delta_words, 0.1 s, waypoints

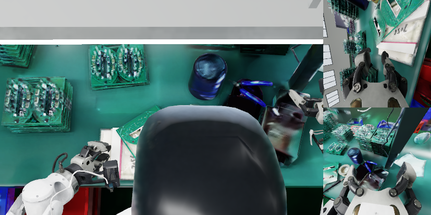R 382 915 444, -26 29 92, 96 -2 27, 120. L -164 1102 323, 51 52 69, 7 77 -63, 28. Camera 1194, 0 92 38, 100 0 0

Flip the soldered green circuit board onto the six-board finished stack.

L right 38 down 20 near 18 tipaway 10 cw 19 tipleft 15 close 1
